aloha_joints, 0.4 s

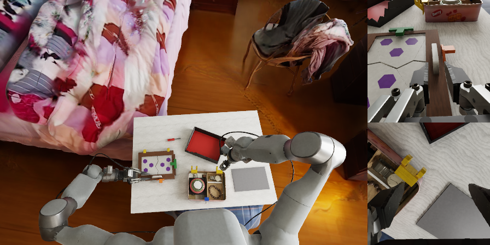R joints 64 63 -135 110 127 -26 3, 398 -200 123, 2 7 -100, 60 -80 -4, 79. L joints 4 -27 75 -68 -62 -40 63, 374 228 77, 0 -90 -43, -100 0 0, 19. Camera 49 49 1391, 44 -2 -90, -6 -100 -1
[0.067, -0.479, 1.317, -1.181, -1.076, -0.699, 1.106, 0.19, 1.115, 1.093, -2.354, 1.915, 2.217, -0.462, 0.045, 0.79]

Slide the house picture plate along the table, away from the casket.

[0.067, -0.479, 1.317, -1.181, -1.076, -0.699, 1.106, 0.20, 1.156, 1.051, -2.465, 1.883, 2.368, -0.453, 0.081, 0.80]
